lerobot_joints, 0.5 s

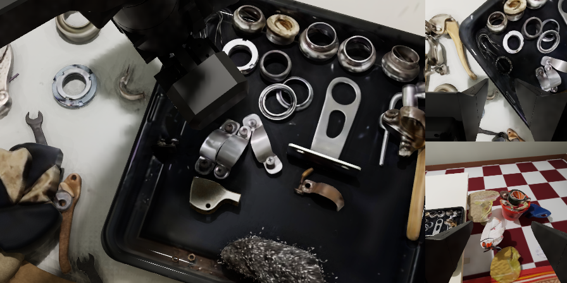R joints 1 69 74 -43 0 0, 354 -307 274, 78 1 -62, 2 -100 0, 85. L joints -18 120 98 -58 2 11, 418 173 52, 15 -8 -99, -47 -88 0, 38. Camera 151 1 749, 28 14 -95, 44 -90 0
{"right_j1.pos": 0.6, "right_j2.pos": 69.3, "right_j3.pos": 74.0, "right_j4.pos": -43.1, "right_j5.pos": -0.3, "right_j6.pos": -0.2, "right_grip.pos": 99, "left_j1.pos": -17.6, "left_j2.pos": 120.0, "left_j3.pos": 97.7, "left_j4.pos": -58.3, "left_j5.pos": 2.1, "left_j6.pos": 10.6, "left_grip.pos": 44}

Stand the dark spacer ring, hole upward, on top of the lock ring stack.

{"right_j1.pos": 0.6, "right_j2.pos": 69.3, "right_j3.pos": 74.0, "right_j4.pos": -43.1, "right_j5.pos": -0.3, "right_j6.pos": -0.2, "right_grip.pos": 99, "left_j1.pos": -25.6, "left_j2.pos": 139.2, "left_j3.pos": 127.6, "left_j4.pos": -66.9, "left_j5.pos": 0.3, "left_j6.pos": 0.3, "left_grip.pos": 45}
